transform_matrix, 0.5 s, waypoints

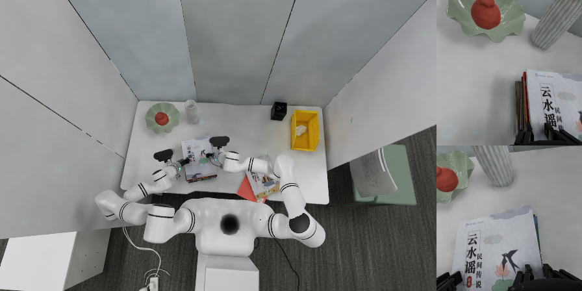R 351 99 89, 31 30 -90, 20 -95 -25, 21. L 310 249 88, 48 -13 -87, 24 -93 28, 19. Camera 16 49 1310, 30 1 -95, 6 -100 0
right matrix: 0.928 0.204 0.313 0.351 0.107 -0.947 0.301 0.099 0.358 -0.246 -0.901 0.089; gripper: 0.021
left matrix: 0.843 0.244 0.480 0.310 0.345 -0.929 -0.132 0.249 0.414 0.277 -0.867 0.088; gripper: 0.019

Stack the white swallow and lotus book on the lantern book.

right matrix: 0.928 0.220 0.299 0.351 0.108 -0.930 0.352 0.093 0.355 -0.294 -0.887 0.101; gripper: 0.040
left matrix: 0.840 0.225 0.493 0.308 0.348 -0.921 -0.174 0.256 0.415 0.318 -0.852 0.100; gripper: 0.029
